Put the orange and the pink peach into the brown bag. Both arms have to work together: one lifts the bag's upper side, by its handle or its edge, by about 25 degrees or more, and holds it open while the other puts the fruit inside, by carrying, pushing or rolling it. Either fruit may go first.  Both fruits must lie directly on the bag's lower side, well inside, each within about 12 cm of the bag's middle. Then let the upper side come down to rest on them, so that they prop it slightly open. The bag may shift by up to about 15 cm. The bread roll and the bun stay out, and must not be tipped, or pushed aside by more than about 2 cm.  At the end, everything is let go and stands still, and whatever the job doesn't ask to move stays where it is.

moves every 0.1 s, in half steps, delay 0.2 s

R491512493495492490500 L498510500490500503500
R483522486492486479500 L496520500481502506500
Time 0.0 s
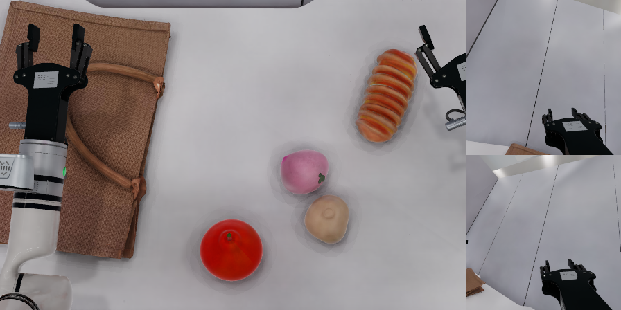C571 R568697361463475589591473530055e590673259 L448705362507481598597477489055e444673257

R493516489491490483500 L484500503490502503500
R497514488488488481500e595440518 L480504504488500505500
R495518486486484475500 L492522501479502506500
R491522485489482469500 L488522503475502506496
R485522483489480469500 L484520503475502508500
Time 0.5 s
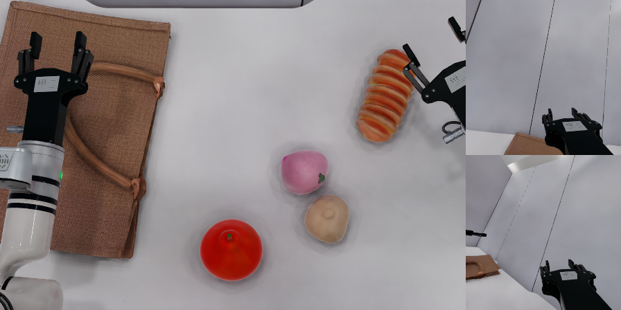C571 R563702358450488586582463543055e603665262 L448710361509495599597479490055e432665261

R485524483487478469500 L488520501475504508495
R483524484487478469500 L486520501475502508500
R483522484489480469495 L488522501475502508500
R482522482489480471495 L490522501475502508500
R482524482489480471495 L490522501475502508500
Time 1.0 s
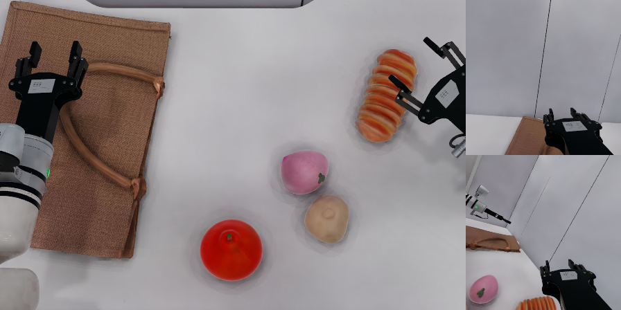C571 R558710353435513575561450561054e613651267 L446717361511518598598483492050e422653265

R481524484489478469500 L492522501475504508500
R479524484489478469500 L492522501475504508495
R479520486489478469500 L490520501477502508495
R478522482489478471500 L492520501477502508495
R477520484489478471500 L492522501475504508500
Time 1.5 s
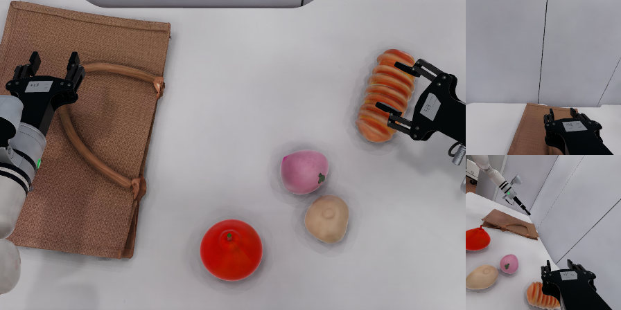C571 R553718347430540559534445577049e613637274 L444724360511540591599488493047e419642270

R476524482489478471500 L494522501475504506500
R475520484491478469500 L494520501475504508500
R476522482489478469500 L494522501475504508500
R473522484489478471500 L494520503477502508500
R469522483491476471495 L494520501475502508495
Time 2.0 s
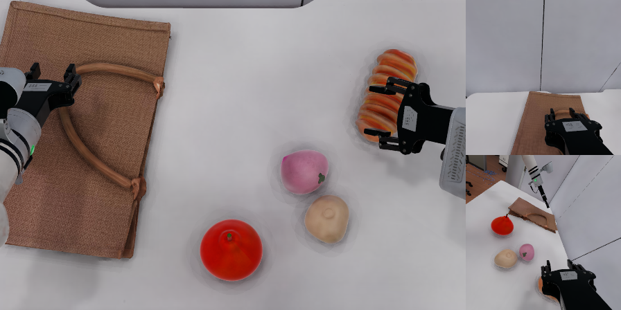C571 R549725342435564541505450587049e604626282 L442731359510560579599493493044e421633274

R468524481489474471495 L498520502475504506495
R477512490493484483500 L502508504488504503500
R473510490497484486500 L498512502488502505500
R483518482492486481500 L498520496484502505500
R479516486494484481500 L504512502486502503500
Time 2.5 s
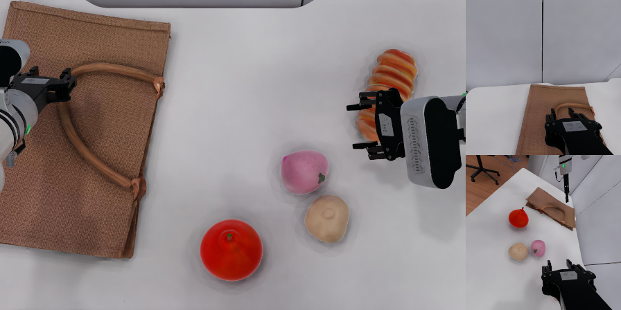C571 R544730338444579525483459590045e590619288 L440735360508573568600496492039e425628278

R481506492497488492500 L504508500492502501500
R487508491497490494500 L502508498492502503500
R493510491495492490500 L500510498492502503500
R487510489495490488500 L504508500492502503500
R485510489497490490500 L502510498490502501500
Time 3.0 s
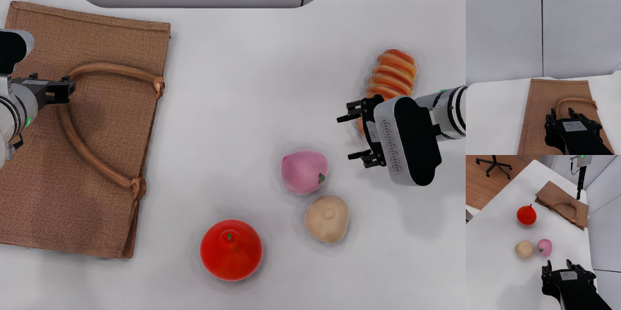C571 R542734336453587516470468590045e579619289 L439739359506581559600499491039e429627281

R487510489495490490500 L502510498490502501500
R491508491495492491500 L498508498494500501500
R490504495498494496500 L502508496
R496502496 L504502500
hold
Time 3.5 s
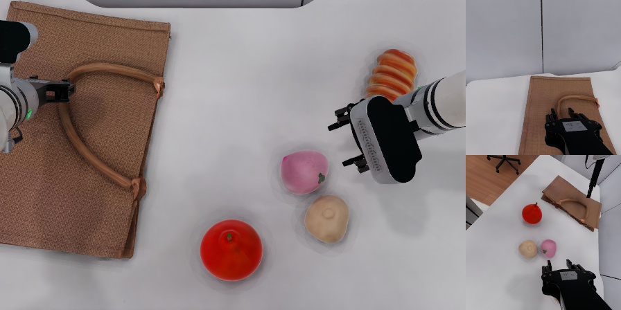C571 R540736334460591510462474589045e572621289 L438741359505584553600500491039e431629282

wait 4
L504522502502500500500
L506542505506500501500
L507540495
L505538492500500500495
L500530502504500500495
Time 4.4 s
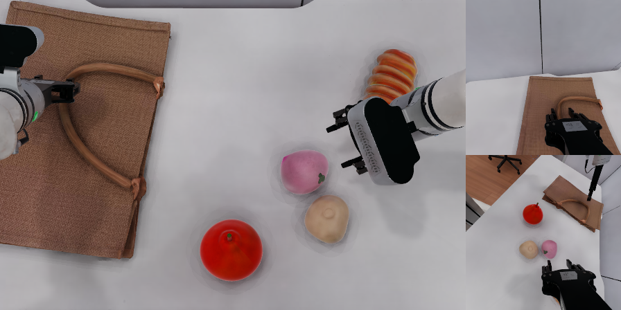C571 R539736333460591509461474589045e571621289 L439744360505583555600500491039e432633282

L502534496
L503532494
L500522498502500498500
L501520494
L495522491
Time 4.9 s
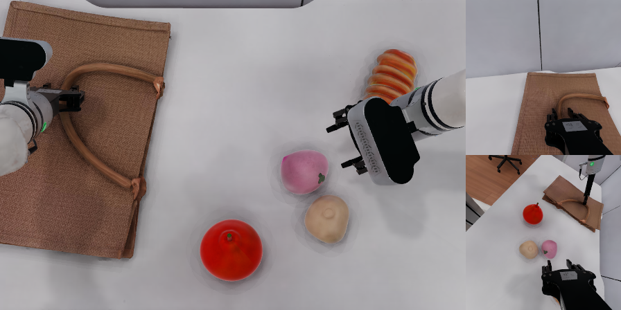C571 R539736333460591509461474588045e571621289 L440751361505582557600500490035e433642279

L498518496
L500520496
L500514496
L501510494498500500483
L501508492498500500483
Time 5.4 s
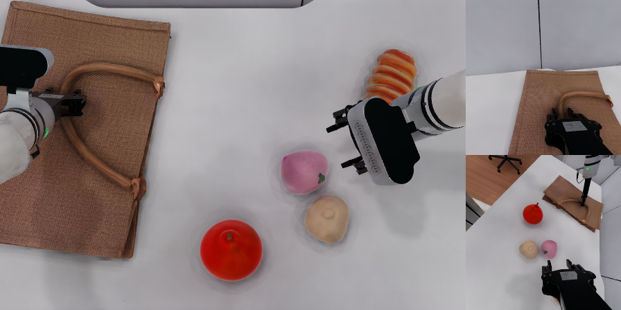C571 R539736333460591509461474588045e571621289 L440755361506581558600500491035e434648277

L503508492498500500471
L502506496498500500480
L502504498500500500487
L502504496500500500487
L500502496500500500487
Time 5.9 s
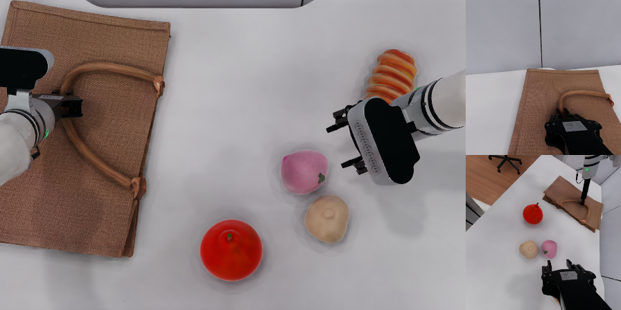C571 R539736333460591509461474588045e571621289 L440756360505582558600500491014e434649277

hold
hold
hold
R504520504502500500500 L503492492
R507538507504502502500 L507480489
R508550505 L511458491
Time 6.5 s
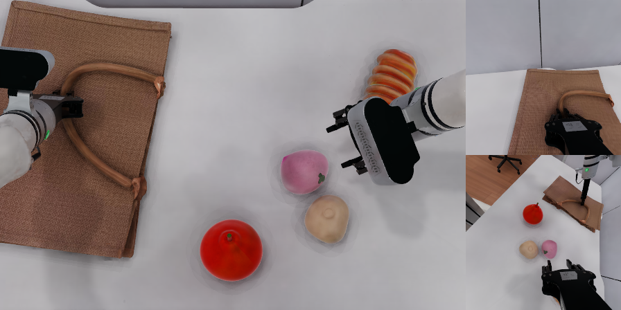C571 R540736334460591509461474588045e571622289 L440756360505582558600500491014e434647277

R506552505502502502500 L510440497
R504552500 L508420501508502501490
R503552494 L510414497508502501490
R501532494 L503438506506500501490
R499530494 L501438506506500501490
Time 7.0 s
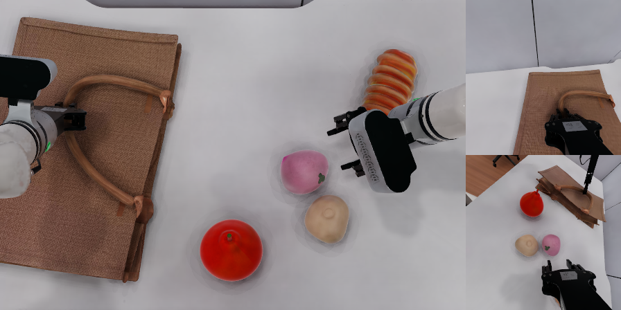C571 R541746336459591513462471588045e573632288 L443749352506583555599500490014e433633282

R500534498 L501430492
R501528494 L500444500506500499490
R499514490 L497440506508500499490
L495432491506500499490
L494446499
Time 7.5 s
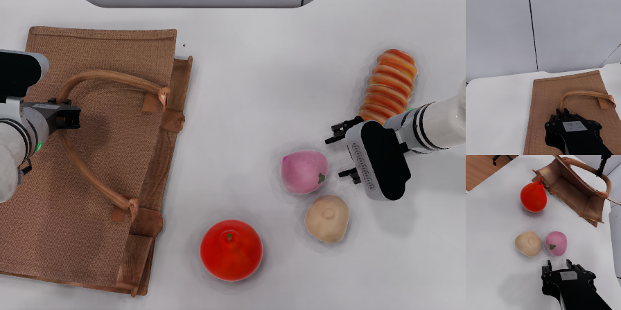C571 R541754335459591512462471588045e574643286 L444735348507583556599500489014e433617283

L491446505506500501490
L490448497
L490446497506500501490
L493462505506500501490
L493468507
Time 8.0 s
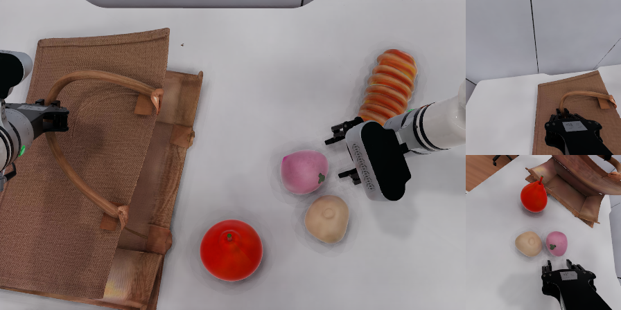C571 R541754335459591512462471588045e574643285 L442725343507582556599500488014e430606280

L491468505
L490470501
L492474503
L494476503
L496478504
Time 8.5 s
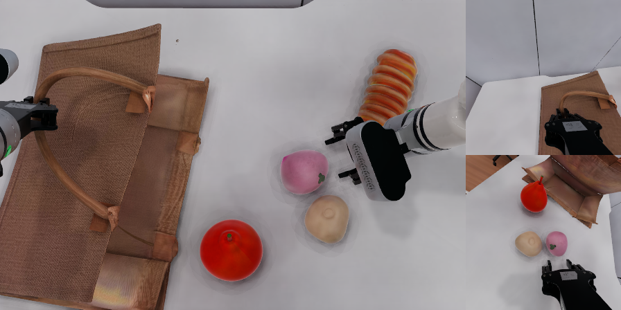C571 R541754335459591512462471588045e574643285 L440719342507582557599500488014e429601277

L496478504
L496478504506500499490
L495482506
L495488510e504494500
L499490512e508496503
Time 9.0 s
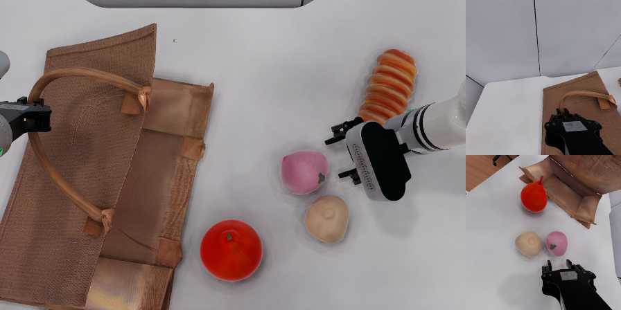C571 R541754335459591512462471588045e574643285 L440716340507582557599500488014e427598275

L507490513
L505492512
L503492510
L501494508
L500496504
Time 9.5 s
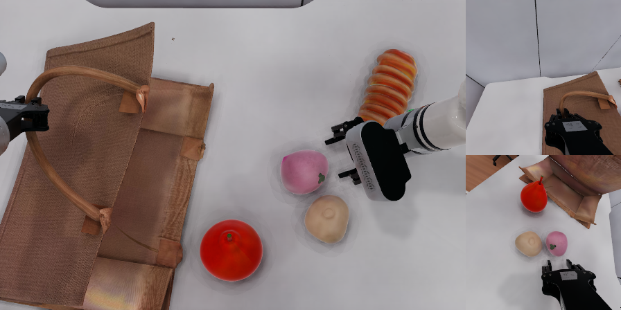C571 R541754335459591512462471588045e574643285 L439715341507581558599499488014e427597275

hold
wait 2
R481500492
R461500484
R437496488498504504500
R426498495495506506500
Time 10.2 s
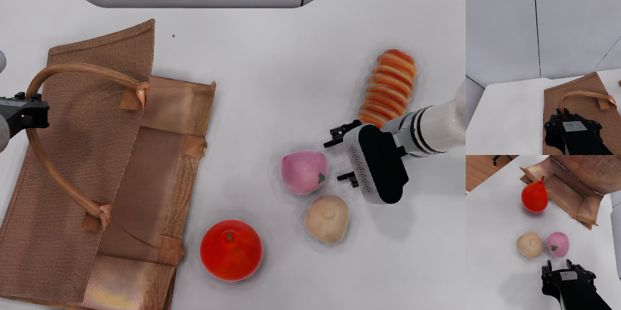C571 R540755334460591512462472588045e573643286 L439714341507580559599499488013e427597275

R444500495
R443502485494510503500
R435502482491522505500
R445498487495514506500
R455498486496520504500
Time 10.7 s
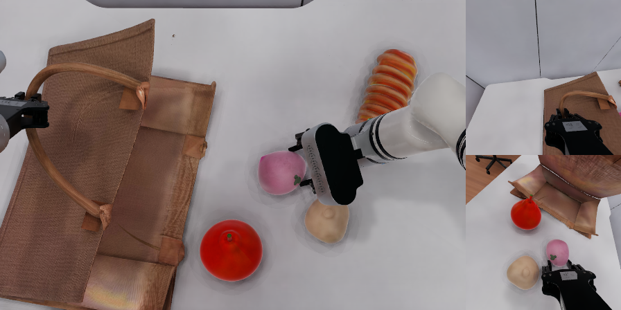C571 R525755332457590511472475593045e565642285 L439714341507580559599500488013e427597275

R451500486494532503500
R443498483493536505500
R449498487495536506500
R453498490495534506500
R451498492497532506500
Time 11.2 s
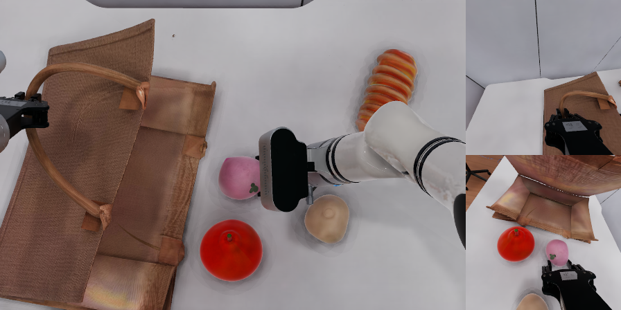C571 R514755328457589516494479598045e558637285 L439714341507580559599499488013e427597275

R448498497499522508500
R450498502501510508500
R451496508505506510500
R447496505503504512500
R453500506501506510500
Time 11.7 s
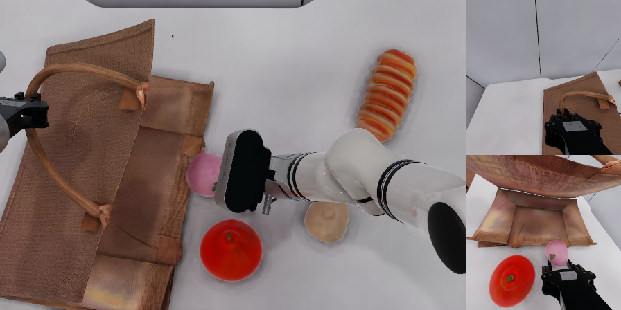C571 R500754328455585526519481596045e553637283 L439714341507580559599500488013e427597275

R447498505503504510500
R450500500503502510500e495530488
R460502500503502510500
R472504501503502506500
R486504501
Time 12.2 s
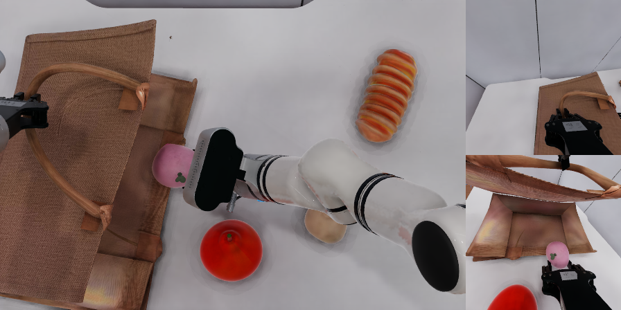C571 R488753330447580530524480595045e551643280 L439714341507580559599500488013e427597275

R484502499500502502500
R484502501500502504500
R480500498
R484502499500500504500
R482500498
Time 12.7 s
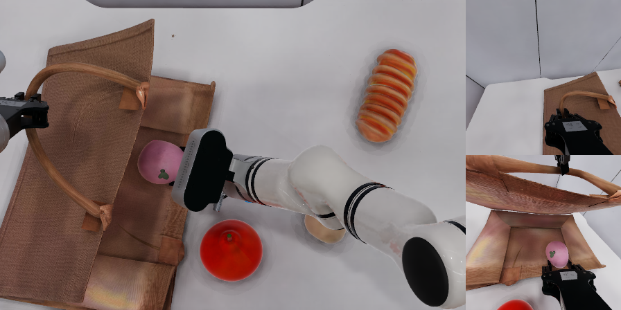C571 R484753331445578532527480594045e550647278 L439714341507580559599499488013e427597275

R482502496502500504500
R486502497
R496504498
hold
hold
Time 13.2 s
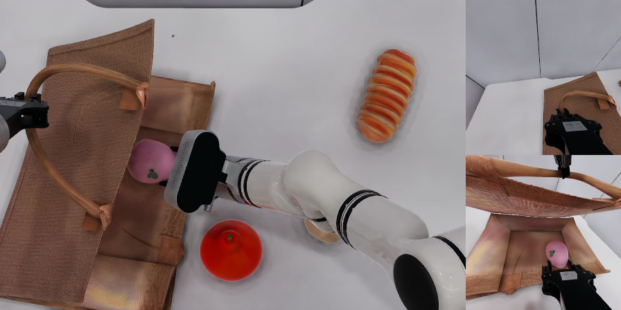C571 R480753331443576533528480594045e548650276 L439714341507580559599499488013e427597275

hold
hold
R515492493
R531484489
R554470497498506500500
R568462504498508498500
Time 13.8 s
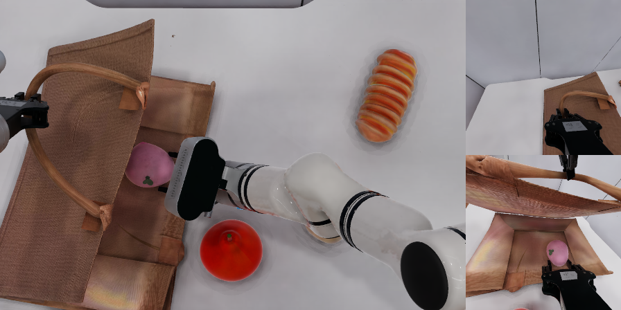C571 R480753329442575532525480595045e550649277 L439714341507580559599499488013e427597275

R571458494496508498500 L506500505500506502490
R565452490496506496500 L509500509500514502490
R543470496 L505500507498510500490
R533466495498504496500 L494502503498508500490
R530452479496504498500 L499502506500514500490
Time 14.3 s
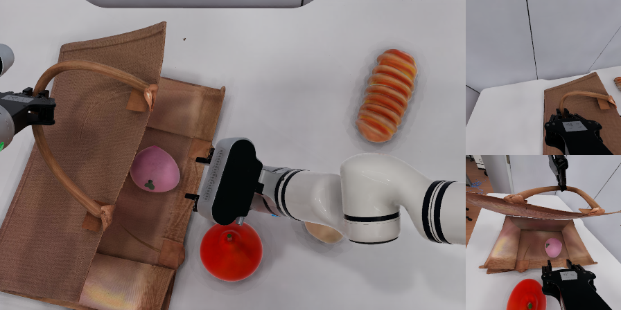C571 R491742324443576531528483594045e577644285 L441714343511580559598500482013e426598275

R526450478496502500500 L497504506500512500490
R540460479494504495500 L488506499
R541458468492504495500 L488506495
R533462471494504497500 L494502497
R539476467494504497500 L496502498
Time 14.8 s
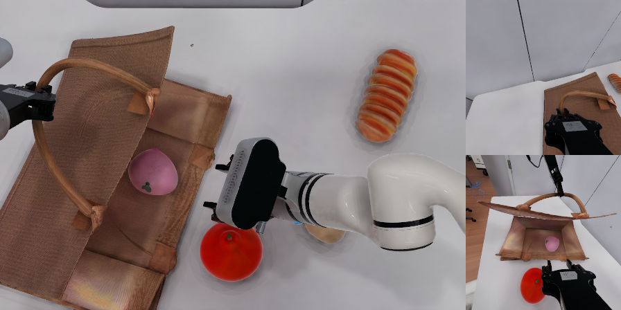C571 R498732317445579528530487595045e587637286 L442714344516580558597499474013e420601272

R548488454492504497500 L496502498
R546494458492504497500
R544506462492506495500
R542516460490506495500
R540520457490504497500
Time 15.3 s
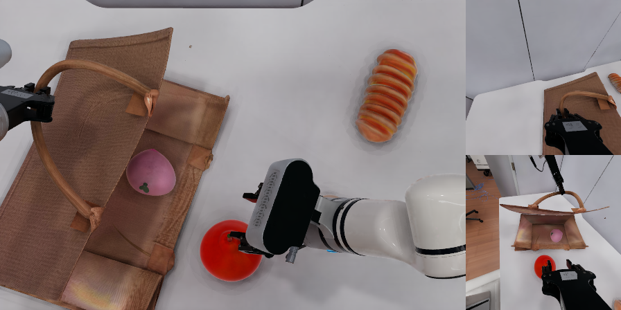C571 R506727306447581524532493595045e595633285 L442714344516580557597499474013e420601272

R526514478
R519518486
R515522487498502500500
R516526483
R509520487496502500500
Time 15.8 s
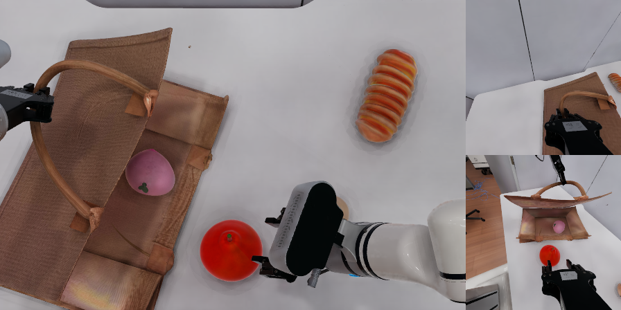C571 R514732299449584521534497594045e601635282 L442714344516580557597499474013e420601271

R509516489
R507512491
R507514491498500498500
R507512491
R507512493498502500500
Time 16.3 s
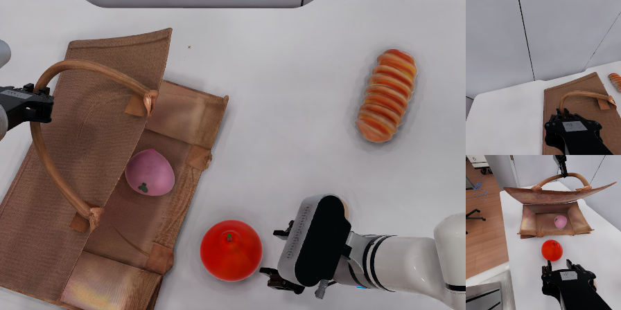C571 R516736296450584520535499594045e603639280 L442714344516580557597499474013e420601271

R507510495
R504506496
hold
hold
hold
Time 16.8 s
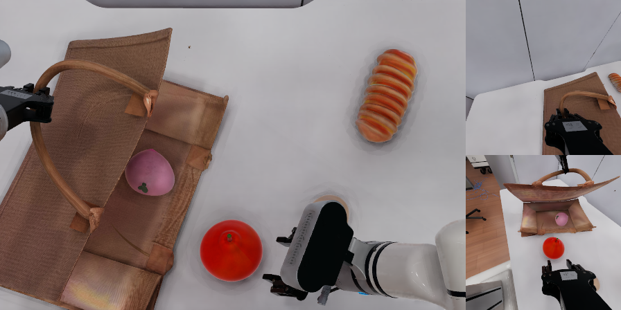C571 R517738294450585519536500593045e604641279 L442714344516580557597499474013e420601271

R500524500
R498548502
R498566498
R494570495
R484560499
R470546503
R447522511500498504500
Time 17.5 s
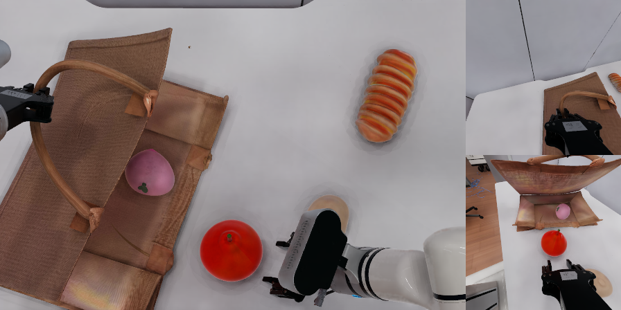C571 R517751295451585520536499593045e600649277 L442714344516580557597499474013e420601271

R432506518501496506500
R447496513501496506500
R447496513501496506500
R438498521503496508500
R448496515503496508500e470512499
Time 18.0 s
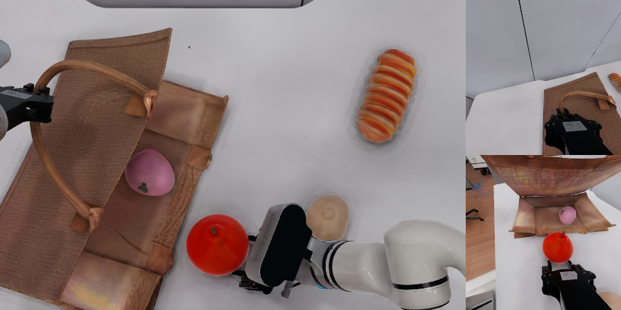C571 R506756299448583519535500594045e590653279 L442714344516580557597499474013e420601271

R455496506
R455496510502502502500
R443492511504500504500
R443494509504498504500
R445494511504498504500
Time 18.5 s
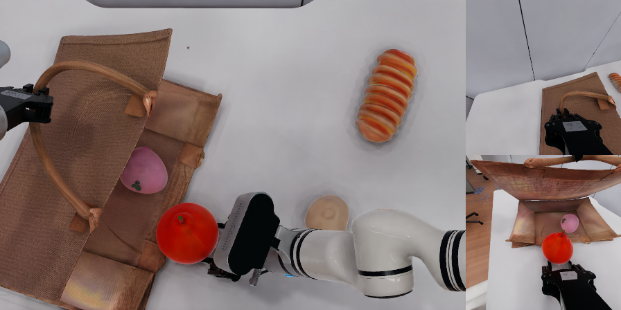C571 R495755303444580521534499594045e582655279 L441714344516580557597500475013e420601271

R441492511
R447494509504498502500
R455496506
R464498503504500502500
R478496502
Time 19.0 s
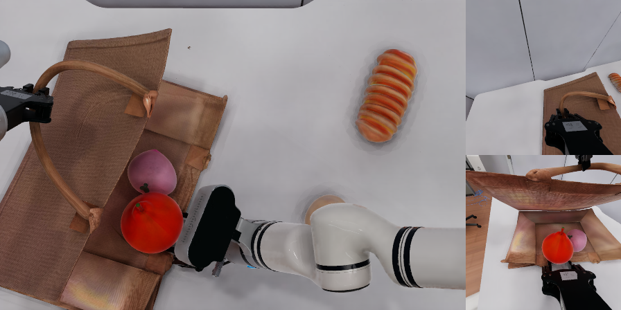C571 R484755307443579523534497594045e571655279 L441714344516580557597499475013e420601271

R484500501
R486502505
R480498504
R480496500502498502500
R482496502
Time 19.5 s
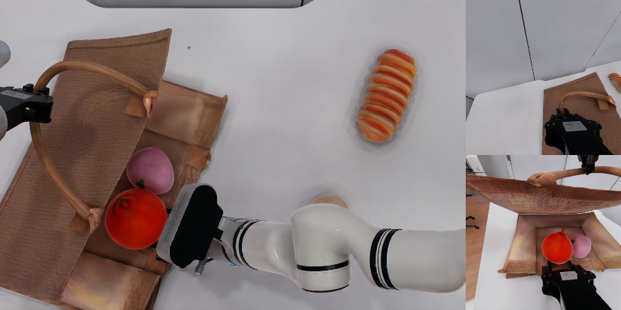C571 R478754308442578525534496594045e566656278 L441714344516580557597499475013e420601271

R484498503
R486498503
R490498501
R494498499
hold
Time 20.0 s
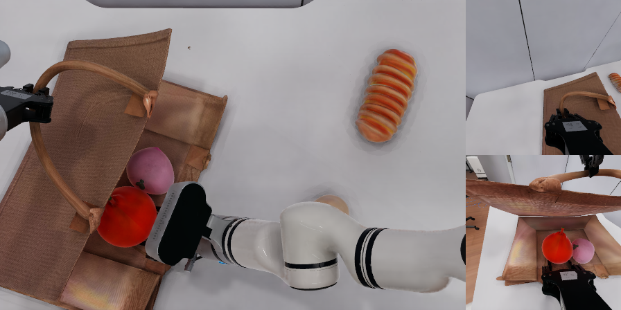C571 R474754309441577525534495594045e562655278 L441714344516580557597499475013e420601271

hold
hold
R519492492500500500509
R537484485500500500509
R561478487502500500506
R571474492
